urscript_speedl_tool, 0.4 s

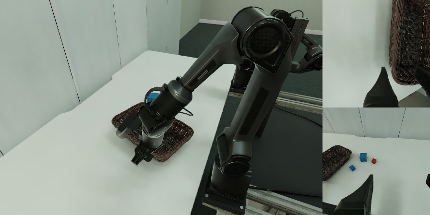R 290 300 917, -84 51 18, 21 1 98, 100. L -31 483 440, -7 90 43, 57 -32 75, 56. Camera 588, 0 59 81, 100 0 0

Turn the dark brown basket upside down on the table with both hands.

speedl(in_tool([0.000, 0.000, 0.000, 0.00, 0.00, 0.00]), a=5) # right
rq_move(0) # right
speedl(in_tool([-0.004, 0.012, 0.079, 0.00, 0.00, 0.00]), a=5) # left
rq_move(113) # left
